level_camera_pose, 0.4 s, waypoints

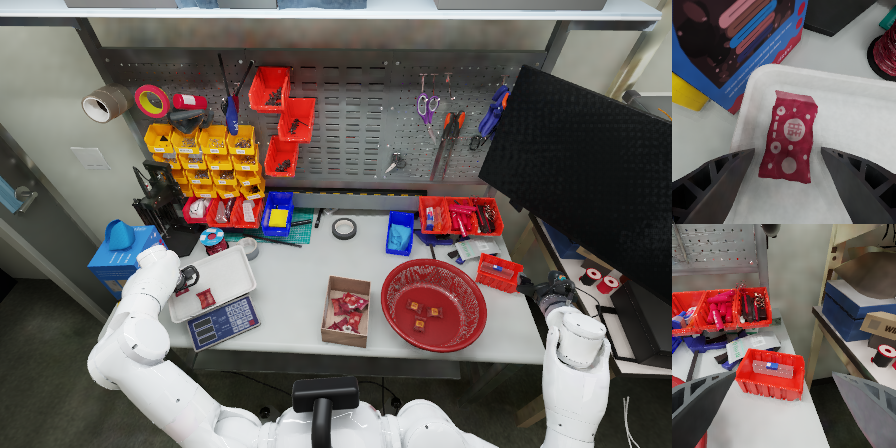R 589 860 558, 23 47 85, 97 0 -26, 77. L -572 1015 632, -26 91 33, 78 0 63, 54. Camera 1120, -1 74 67, 100 2 0
R647715389523547585597500474077 L357754408474591533578500563054

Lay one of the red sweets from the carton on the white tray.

R647715389523547585596500474077 L367739405475592532589508545054
